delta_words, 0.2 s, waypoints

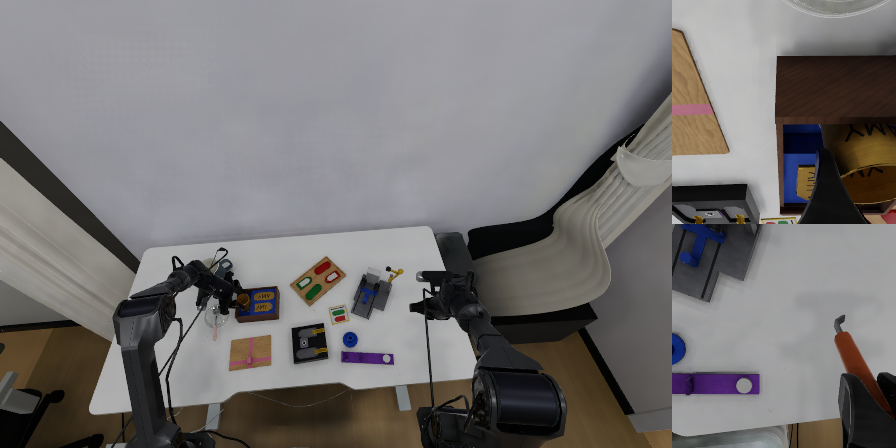R 245 826 335, 0 97 25, 100 0 -2, 12. L -346 983 444, 39 92 3, -10 0 99, 44. Camera 1058, -2 79 62, 100 2 0

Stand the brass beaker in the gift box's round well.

R right 0 tipaway 0 close 12 L right 5 down 6 away 1 cw 1 close 44
